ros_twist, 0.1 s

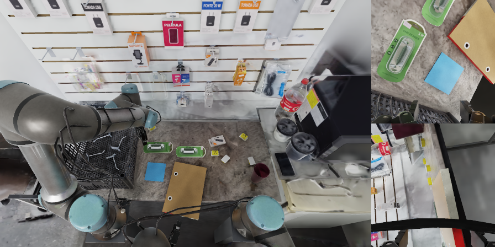R 13 11 42, 95 -30 -10, -3 21 -98, 88. L 399 203 203, -37 -8 -92, -81 -45 37, 62. Camera -128 -32 1162, 55 0 -83, 0 -100 0

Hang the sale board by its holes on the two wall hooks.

right_twist: {linear: {x: 0.004, y: -0.001, z: -0.011}, angular: {x: -0.05, y: -0.01, z: 0.00}}
right_gripper: {position: 0.088}
left_twist: {linear: {x: 0.000, y: 0.000, z: 0.000}, angular: {x: 0.00, y: 0.00, z: 0.00}}
left_gripper: {position: 0.062}
